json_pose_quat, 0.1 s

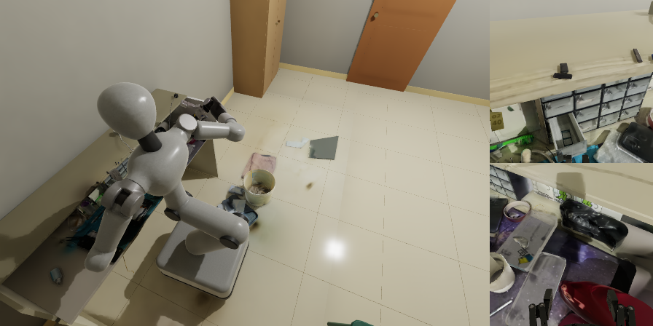R 257 -537 159, 71 38 -59, 48 -88 1, 69. L 397 11 69, 85 -30 -43, -33 -94 0, 13. Camera -610 515 1236, 24 -61 -75, -93 -36 0
{"right": {"position": [0.257, -0.537, 0.159], "rotation": [0.109, -0.863, -0.221, -0.442], "gripper": 0.069}, "left": {"position": [0.397, 0.011, 0.069], "rotation": [0.089, 0.833, -0.142, 0.528], "gripper": 0.013}}

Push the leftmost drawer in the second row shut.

{"left": {"position": [0.411, 0.010, 0.071], "rotation": [0.087, 0.833, -0.139, 0.528], "gripper": 0.009}}
